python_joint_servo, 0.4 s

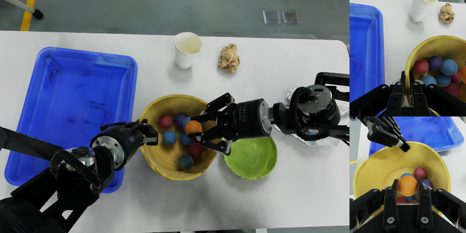R joints 60 -2 -3 66 66 -16 -14, 307 106 162, 5 72 -69, 97 -19 -13, 38. L joints -5 39 -48 -104 -80 24 -21, 321 229 142, 54 -31 -78, -17 -95 26, 9. Camera 158 198 714, 30 -8 -95, -1 -100 8
right.servo_j([1.055, -0.028, -0.055, 1.158, 1.150, -0.286, -0.247])
right.gripper.move(0.038)
left.servo_j([-0.095, 0.673, -0.831, -1.818, -1.393, 0.421, -0.373])
left.gripper.move(0.009)

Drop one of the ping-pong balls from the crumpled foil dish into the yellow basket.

right.servo_j([1.092, -0.150, -0.050, 1.290, 1.159, -0.329, -0.243])
right.gripper.move(0.052)
left.gripper.move(0.000)
